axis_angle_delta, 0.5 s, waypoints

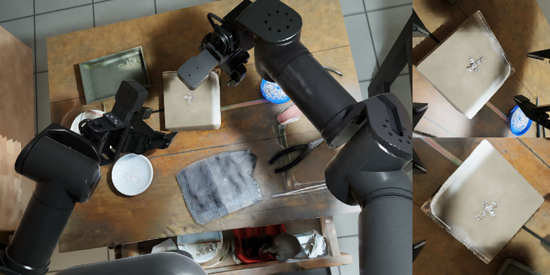R 551 -64 65, 6 28 -96, 81 55 21, 77. L 442 85 66, 32 -49 -81, -76 -64 9, 78. Camera 162 -133 991, 24 13 -96, -14 -98 -16

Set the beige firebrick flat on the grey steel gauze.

right position: 0.5 0.4 -0.6; rotation: -0.90 -0.44 -0.06 0.3
left position: 0.3 -0.5 -1.0; rotation: 0.50 0.68 -0.54 0.6; gripper: 7.8
